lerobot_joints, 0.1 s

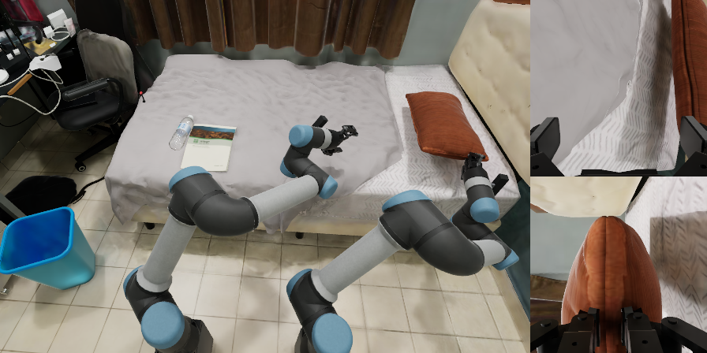R joints -243 -46 80 -208 -39 85, 645 -803 650, 97 -21 -7, -7 1 -100, 13. L joints -227 -52 70 -167 -99 -75, 679 -340 660, 47 -73 -50, 13 -51 85, 85. Camera -211 -69 1475, 64 4 -76, 7 -100 0
{"right_j1.pos": -243.2, "right_j2.pos": -46.4, "right_j3.pos": 80.3, "right_j4.pos": -207.8, "right_j5.pos": -39.5, "right_j6.pos": 84.9, "right_grip.pos": 15, "left_j1.pos": -227.0, "left_j2.pos": -52.2, "left_j3.pos": 69.6, "left_j4.pos": -167.0, "left_j5.pos": -98.7, "left_j6.pos": -75.4, "left_grip.pos": 100}

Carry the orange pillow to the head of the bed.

{"right_j1.pos": -244.6, "right_j2.pos": -43.5, "right_j3.pos": 75.8, "right_j4.pos": -204.9, "right_j5.pos": -37.3, "right_j6.pos": 84.5, "right_grip.pos": 0, "left_j1.pos": -226.0, "left_j2.pos": -55.3, "left_j3.pos": 71.8, "left_j4.pos": -163.7, "left_j5.pos": -98.1, "left_j6.pos": -72.7, "left_grip.pos": 100}
